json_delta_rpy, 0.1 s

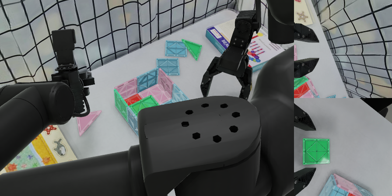R 328 -164 46, -18 30 -94, 86 51 0, 88. L 542 169 160, 69 -32 -64, -42 -91 0, 40. Camera -108 381 872, 53 -36 -77, -56 -83 0

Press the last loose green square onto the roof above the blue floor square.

{"right": {"position": {"x": 0.2, "y": 0.7, "z": -7.0}, "grip": 0.82}}
